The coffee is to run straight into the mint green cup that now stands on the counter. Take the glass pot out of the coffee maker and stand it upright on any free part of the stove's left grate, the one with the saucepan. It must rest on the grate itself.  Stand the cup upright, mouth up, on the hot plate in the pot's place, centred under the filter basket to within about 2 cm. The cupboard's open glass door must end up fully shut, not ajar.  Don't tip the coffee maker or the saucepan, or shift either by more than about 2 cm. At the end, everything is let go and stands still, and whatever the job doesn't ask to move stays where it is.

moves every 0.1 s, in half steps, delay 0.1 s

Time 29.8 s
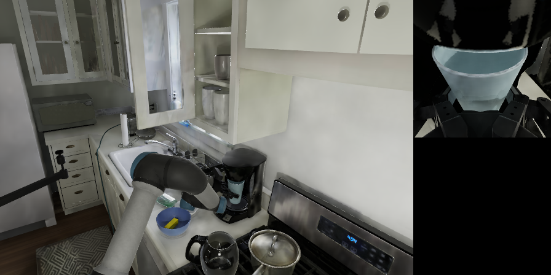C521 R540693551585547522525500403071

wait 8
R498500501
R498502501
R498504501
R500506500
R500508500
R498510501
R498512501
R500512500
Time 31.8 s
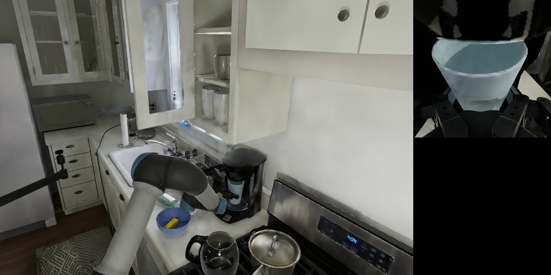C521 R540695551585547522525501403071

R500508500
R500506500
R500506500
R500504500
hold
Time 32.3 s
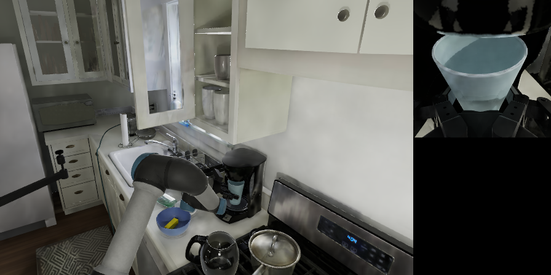C521 R540695551585547522525500403071

hold
hold
R500502500499500498515
R500502500499500498515
R500500500500500500515
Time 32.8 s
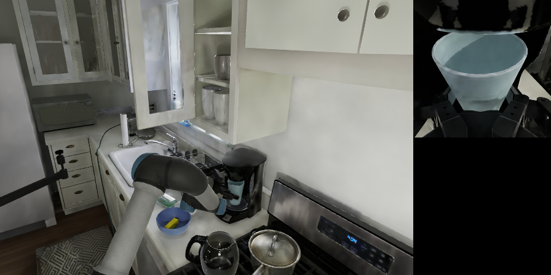C521 R540696551586547522525500403073

R497498499500500500512
R497498499
hold
hold
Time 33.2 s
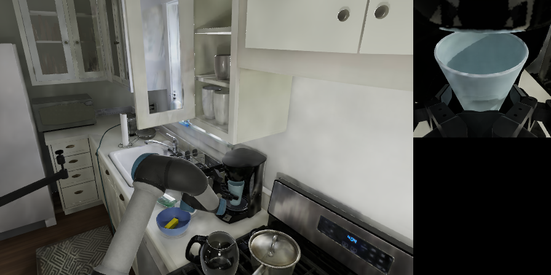C521 R540695551586547522525500403085

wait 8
R476484493
R451466486
R419442478
R404432476
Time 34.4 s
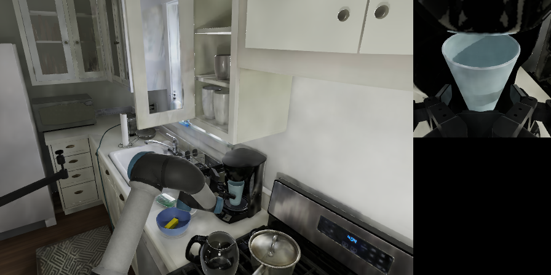C521 R532691549586547522525499403085

R393424472495492496460
R395424471491488491460
R405428473482480485460
R412432473478476480460
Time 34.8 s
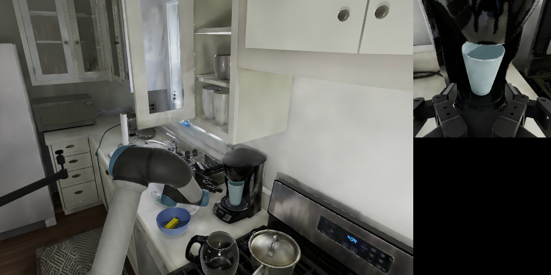C521 R513678544586544525531493405056

R417436475474472478460
R420436476474472478460
R420438476474472478464
R420438476474472478479
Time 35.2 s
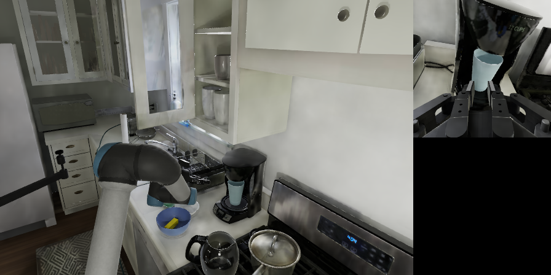C521 R498667539587537534545471416006

R417438475474472478494
R420438476474472478500
R419438474474472478500
R420440476474472478500
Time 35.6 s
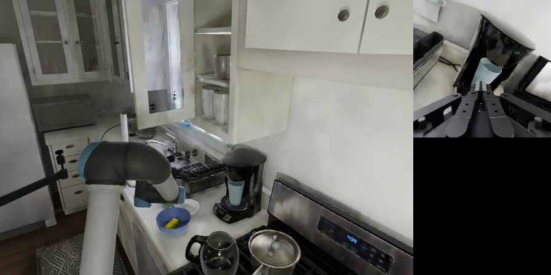C521 R483657535584532543554451432001

R417440475474472478499
R417440475474472478499
R419438474476472477499
R419438474476472477499
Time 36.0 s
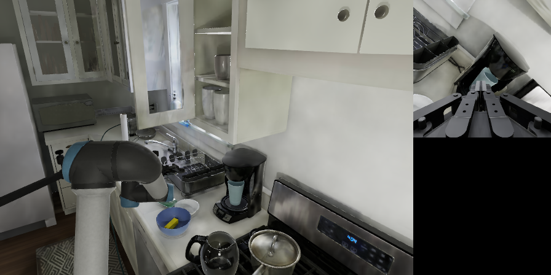C521 R467647530580528553556432452001

R419440474474472478499
R417440475474472478499
R418440477474472478499
R417440475474472478499
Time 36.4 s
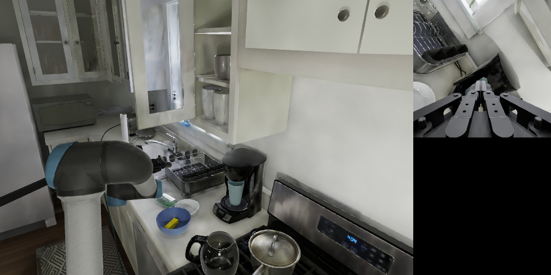C521 R452636526574527562551418474001

R417442475474472478499
R417442475474472478499
R417442475474472478499
R419440474474472478499
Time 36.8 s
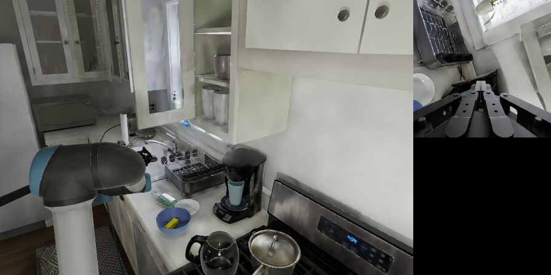C521 R437626521566528570541409498001

R417440475475472480499
R417438475475472480499
R415430490476474481499
R412424506478476480499
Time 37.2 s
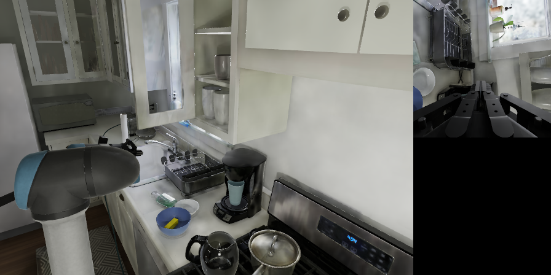C521 R422616517557533575527406520001

R421420544486484487499
R433420569493490492499
R461422590
R476424589
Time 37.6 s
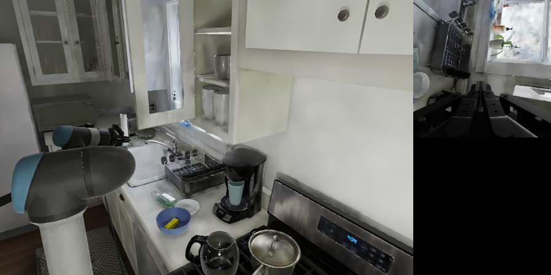C521 R409602527553534578519406529001

R515432576
R541440562
R561450548
R560452542
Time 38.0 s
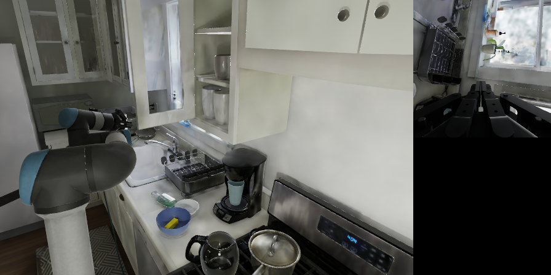C521 R414590539553534578519406529001

R540472526
R518488513
R504500503
R504500503
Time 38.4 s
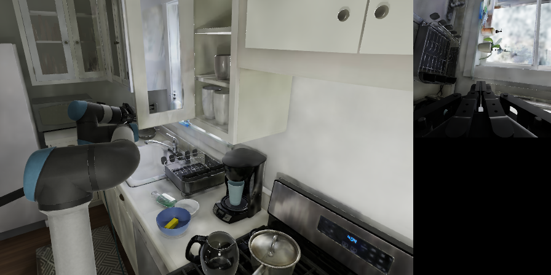C521 R419586542553534578519406529001

R502498503
hold
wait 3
R509500491
R515500482
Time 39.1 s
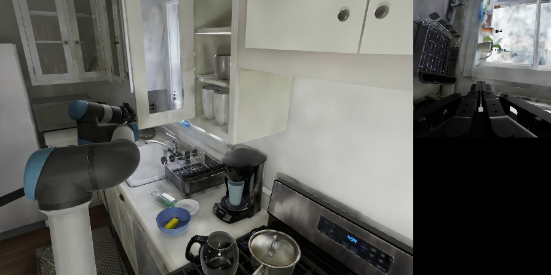C521 R419586542553534578519406529001

R514500481
R514498481501502502499
R517496477
R523496471
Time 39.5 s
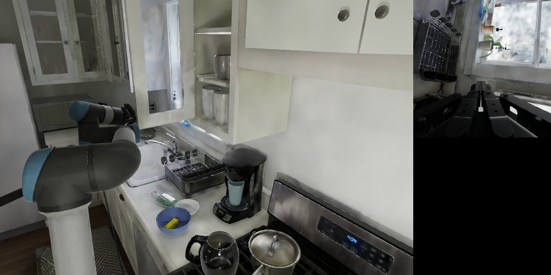C521 R422587539553534577520406528001

R517496477
R518496479
R520496478500502500499
R524496473
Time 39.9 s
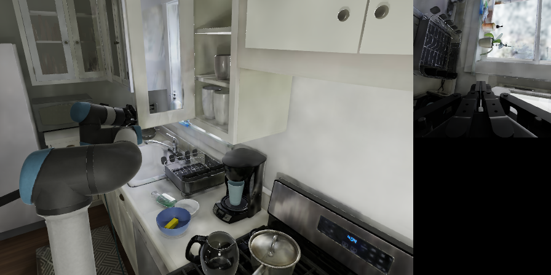C521 R425587535554535577520406528001

R524496473
R524496473500502500499
R526496472
R525496475
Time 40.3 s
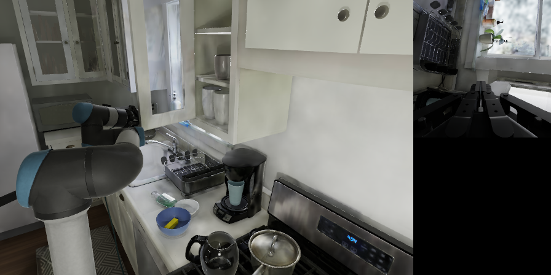C521 R429587531555535576520406529001

R525496475502502499499
R526496476
R528496476500504500499
R528496476
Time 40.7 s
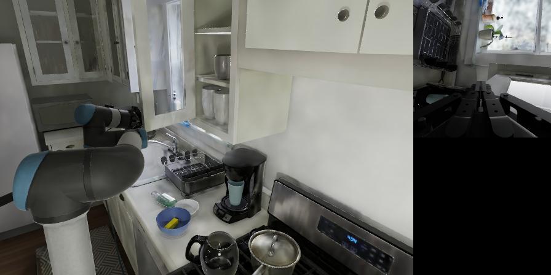C521 R434587527556534576520406528001

R528496476
R528496476502502499499
R528496476
R522498478500504500499
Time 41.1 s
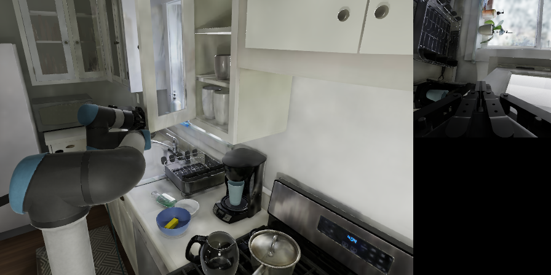C521 R439587523557534575520406528001

R523498480
R526498481
R530496481
R530496481503502501499
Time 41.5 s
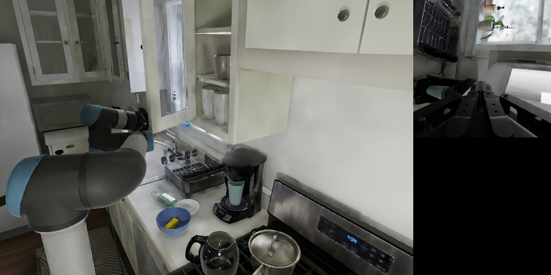C521 R443587521558535574521406528001

R530496481
R530498479500504500499
R530498479
R524498482
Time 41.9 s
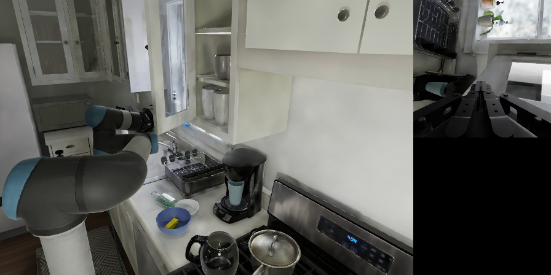C521 R449587518559535573522406527001

R526498485
R527498487502502499499
R532498484
R532498484500504500499
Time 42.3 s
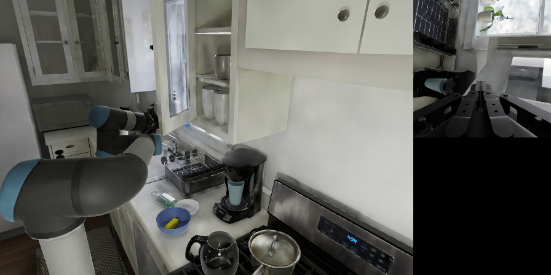C521 R454587516560534573521406527002

R532496484
R531496485
R531498485502502499499
R527498487
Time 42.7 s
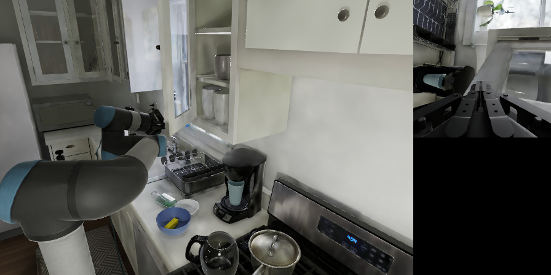C521 R459587514561535572522406527002

R526498490
R529498491501502502499
R531498490
R533498489500504500499
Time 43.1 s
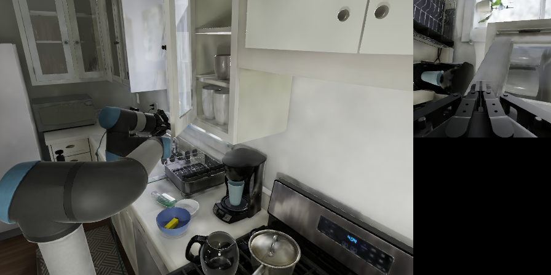C521 R464587513561534571522406526002

R533498489
R534498490
R532498491500502500499
R527498492
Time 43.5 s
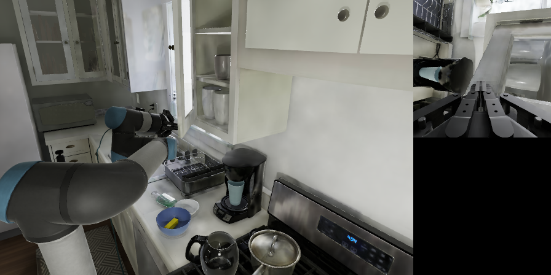C521 R471587511563535570523406526002

R527498494
R529498495500502500499
R532498496
R532498496502504499499
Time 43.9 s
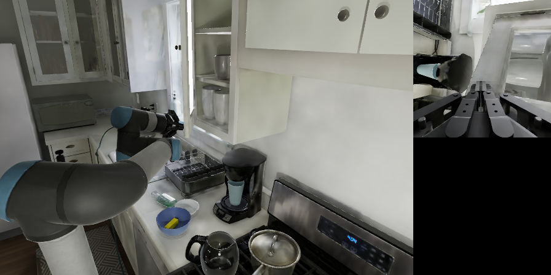C521 R476587511564535569523406526002

R532498496
R532498496
R534500495500502500499
R528500496
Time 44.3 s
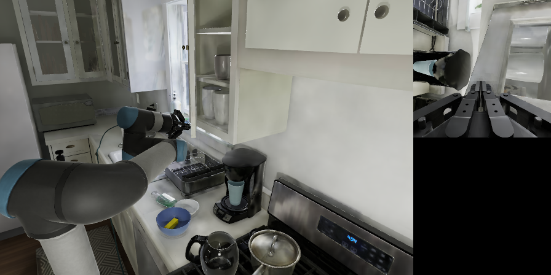C521 R482586511565534568523406525002

R527500499
R529500502500502500499
R531500503
R531500503500504500499
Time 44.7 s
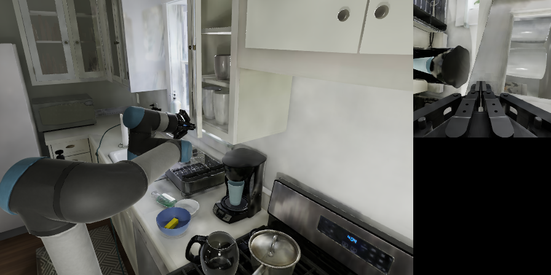C521 R487587511566534567524406525002

R531498503
R532498505
R533498507
R528498505500502500499
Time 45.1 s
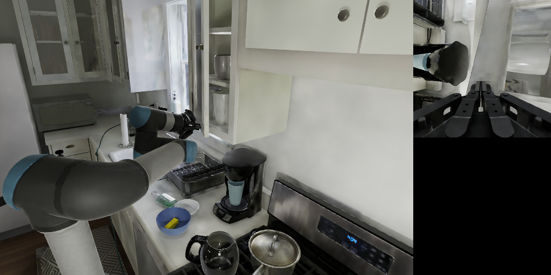C521 R493587512566534567524406525002

R526498506
R527498508500504500499
R531498510
R529498511
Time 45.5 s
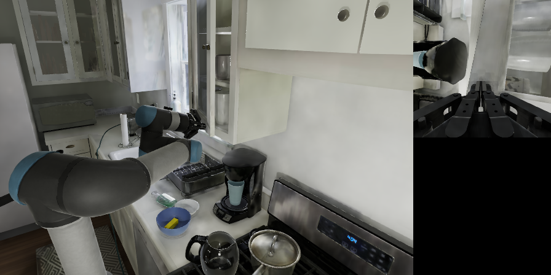C521 R498587513568535565525406524002

R526498510500502500499
R525498509
R522498506
R519498505500502500499
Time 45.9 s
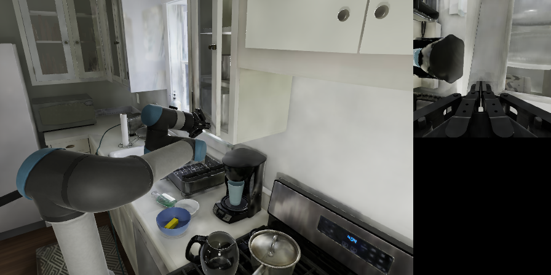C521 R503587515568535564525406524002

R517498506
R517498506
R511498503
R508496502
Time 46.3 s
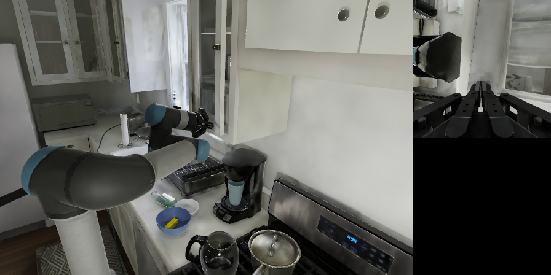C521 R506587516569535564525406524002

R509496504502502499499
R512498505
R510498506
R509498504
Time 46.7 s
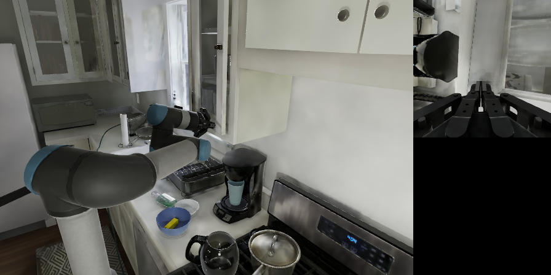C521 R507587517569534563525406523002

R508498502
R508498502
R506498503
R506498503500502500499
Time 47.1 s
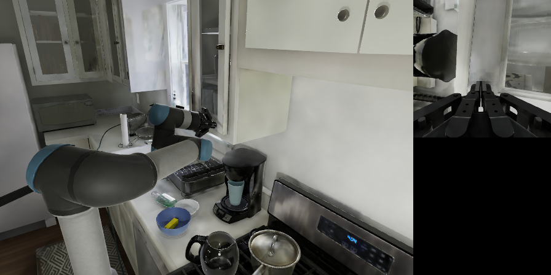C521 R509587517569534563525406523002

R505498502
R505498502
R504498503
R504498503
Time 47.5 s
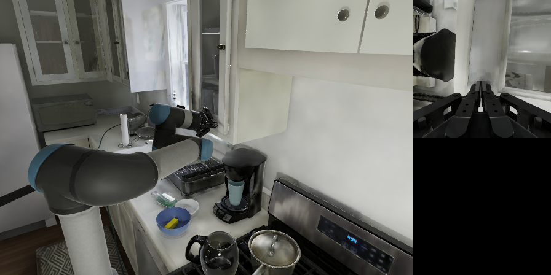C521 R510587518570534563525406523002

R505498502
R505498502
R506498503
R505498504
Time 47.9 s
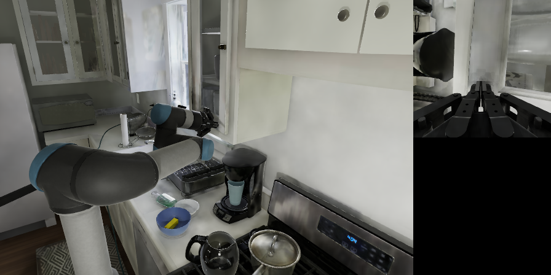C521 R511587518570534563525406523002

R506498503
R504498503
hold
hold
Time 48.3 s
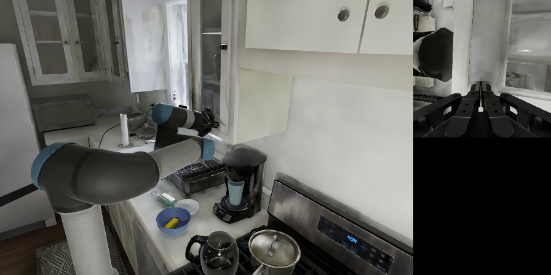C521 R511587519570535563525406523002

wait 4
R503500501
hold
R505500502
R504498503
R506498503
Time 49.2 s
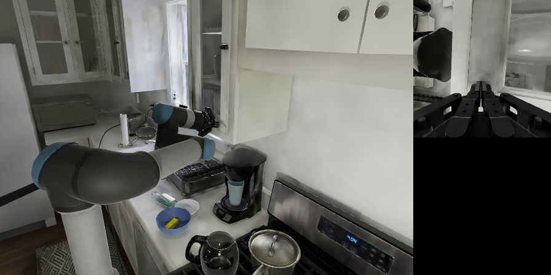C521 R512586519570534563525406523002

R505500502
R505502502
R505500502
R506502503
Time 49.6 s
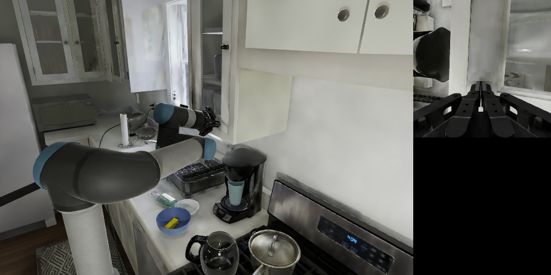C521 R513586519570534563525406523002

R506500503
R506502503
R505500502
R505502502
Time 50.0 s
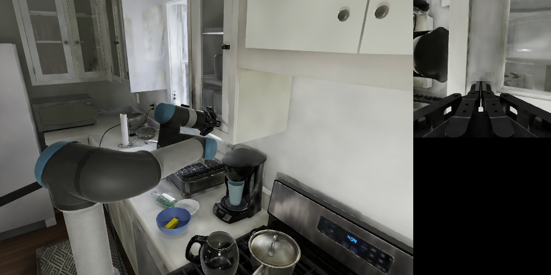C521 R514586520570534563525406523002

R505500502
R506500503
R506500503
R500500500
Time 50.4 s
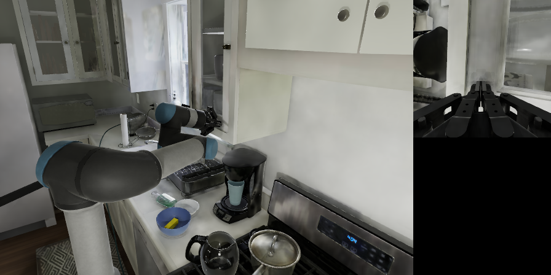C521 R514587520570534563525406523001

R500500500
R498502497
R501496497
hold
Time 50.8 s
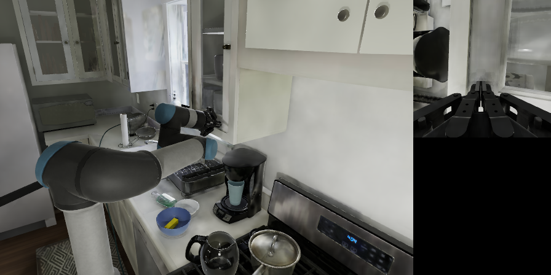C521 R514587520570534563525406523001

hold
R484486488
R469474478
R447458466500500500540
R434450459500500500540
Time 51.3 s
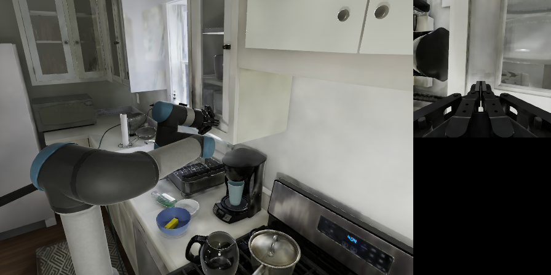C521 R509583517570534563525406523001

R425444455500500500540
R426444454500500500540
R440454462500500500540
R452462472500500500540
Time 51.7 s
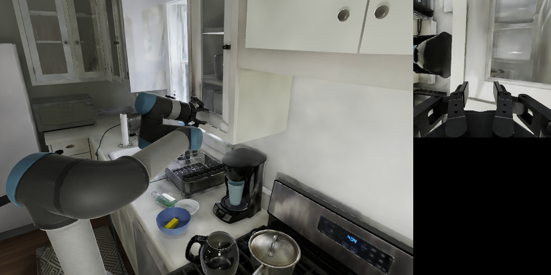C521 R497574509570535562525406524049

R473478485502500499536
R487488493502498499524
R496496497500498500512
hold
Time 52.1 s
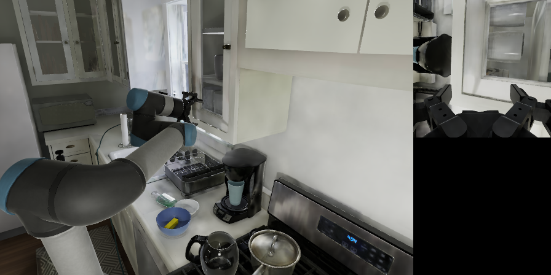C521 R494571508570534563525406523085

hold
hold
hold
hold
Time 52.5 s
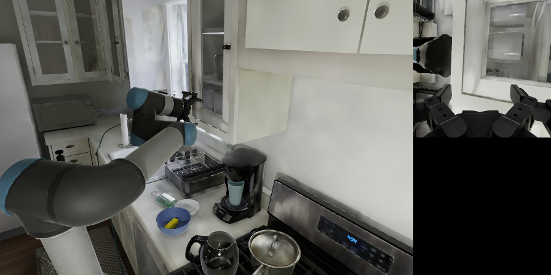C521 R494571507570534563525406523085

hold
hold
hold
hold
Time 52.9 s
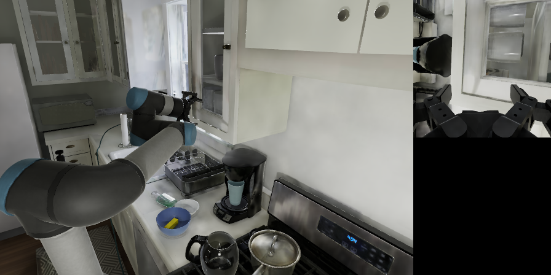C521 R494571507570534563525406524085

hold
hold
hold
hold
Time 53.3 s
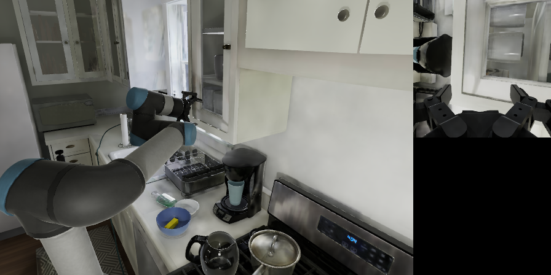C521 R493571507570534563525406524085

hold
hold
hold
hold
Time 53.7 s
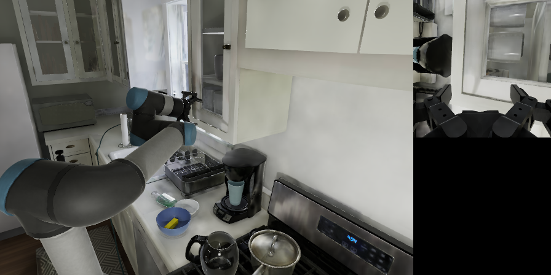C521 R493571507570534563525406524085

done
